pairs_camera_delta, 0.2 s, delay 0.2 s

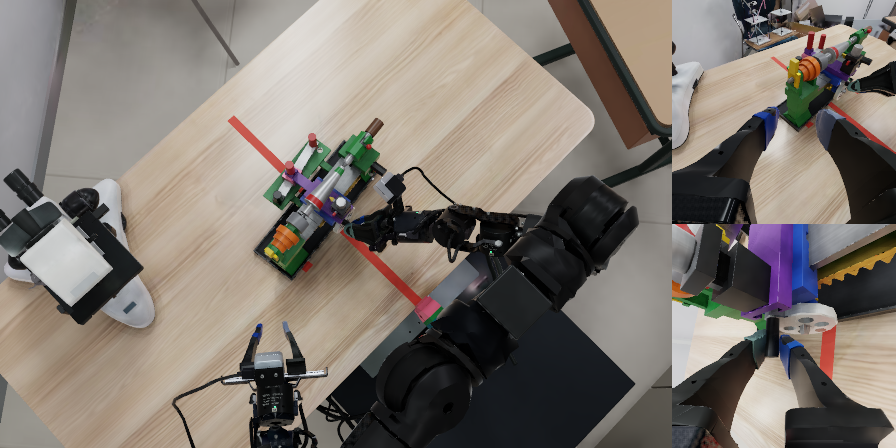R 28 7 1341, -86 1 51, 45 -43 78, 11. L -103 166 1177, -7 -88 47, 100 -7 2, 33. Camera 1402, 0 -23 -97

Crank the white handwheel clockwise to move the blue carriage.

R: position x=+11 y=-10 z=+18 rotation rx=+0.8 ry=+0.0 rz=+0.4 grip=-7 | L: position x=+0 y=+0 z=+0 grip=+1
